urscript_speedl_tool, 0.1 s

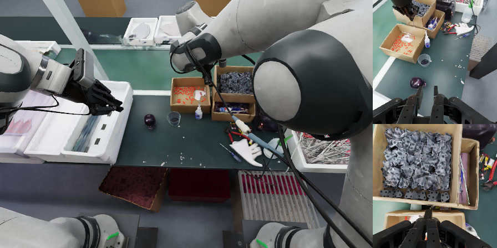R 104 574 574, 32 95 1, -2 2 -100, 2. L -242 440 345, 55 82 17, 30 0 -95, 25. Camera 702, -2 85 52, 100 2 0

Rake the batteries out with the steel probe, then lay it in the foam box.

speedl(in_tool([-0.003, 0.027, -0.001, 0.00, 0.00, 0.00]), a=5) # right
rq_move(255) # right
speedl(in_tool([0.000, 0.000, 0.000, 0.00, 0.00, 0.00]), a=5) # left
rq_move(184) # left
